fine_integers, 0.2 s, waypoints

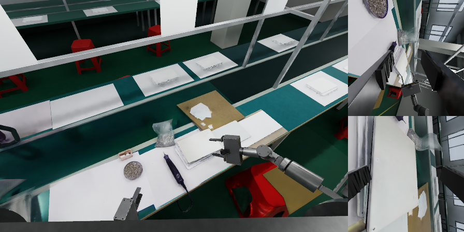R 585 -272 126, 43 76 -49, 53 22 82, 96. L 299 138 200, 92 -21 -33, 34 5 94, 39. Base. Camera 60 -2 1017, 66 -3 -75, -2 -100 2
58514,-27215,12614,11158,23939,15475,9563,29944,13751,19967,14755,13363,8150,3875,0,0,0

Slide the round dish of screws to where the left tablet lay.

58463,-27385,13708,11717,23412,15282,9568,29937,13736,19971,14745,13369,8158,3798,-1,-1,-5
